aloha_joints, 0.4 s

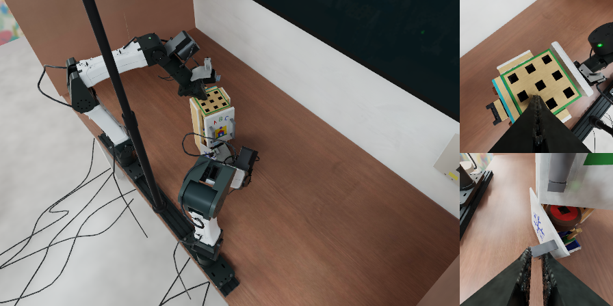R joints 24 89 32 2 -46 -45, 233 -14 74, 8 81 -58, 99 -10 -1, 13. L joints -16 77 83 -65 15 23, 294 117 286, 41 -39 -82, -70 -72 0, 0. Camera -168 -549 1070, 38 44 -81, 76 -65 0
[-0.281, 1.342, 1.442, -1.133, 0.267, 0.407, 0.00, 0.416, 1.551, 0.550, 0.038, -0.796, -0.781, 0.14]

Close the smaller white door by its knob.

[-0.275, 1.387, 1.412, -1.169, 0.245, 0.414, 0.00, 0.368, 1.603, 0.578, 0.052, -0.843, -0.813, 0.13]
